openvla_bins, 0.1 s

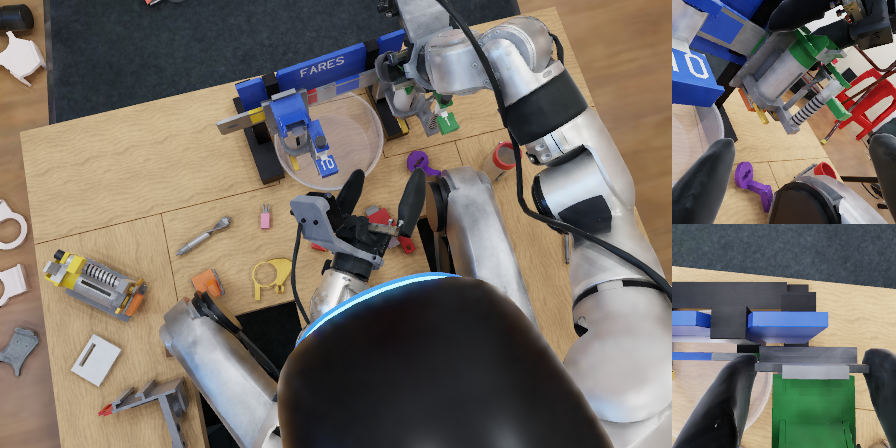R 89 -205 647, -20 -32 93, 94 -34 9, 58. L 62 -56 641, 36 -90 24, 72 11 -68, 83. Camera 942, 0 -22 -97

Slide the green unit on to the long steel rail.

125 129 128 128 128 128 50 128 128 128 128 128 128 254
